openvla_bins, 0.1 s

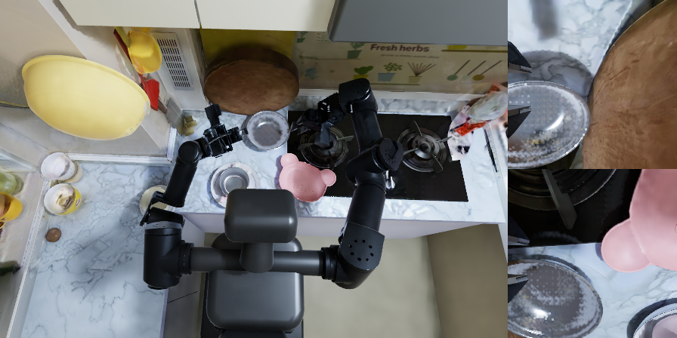R 176 -163 1205, -56 26 79, -82 -30 -48, 31. L -49 -146 1191, 43 -26 87, 84 -24 -48, 33. Camera 1172, 0 -33 -95

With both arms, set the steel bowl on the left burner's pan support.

128 128 128 128 128 128 77 127 127 130 127 128 128 81
